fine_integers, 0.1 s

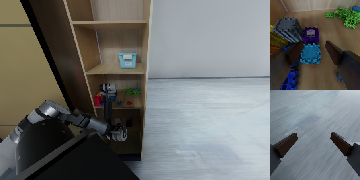R 703 -486 -210, 75 -1 -66, -2 -100 0, 74. L 600 764 65, 59 44 -68, 59 -81 -2, 48. Base. Head 40 29. Camera 113 35 584, 67 57 -48, 64 -77 -1
70327,-48643,-21046,28581,-271,12847,7400,59978,76449,6488,-25289,-8139,-10989,4807,0,0,0,6984,4995

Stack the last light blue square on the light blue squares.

70328,-48627,-21073,28585,-269,12847,7400,62722,73447,6824,-24981,-8872,-10608,4818,1,-1,-7,6983,4988
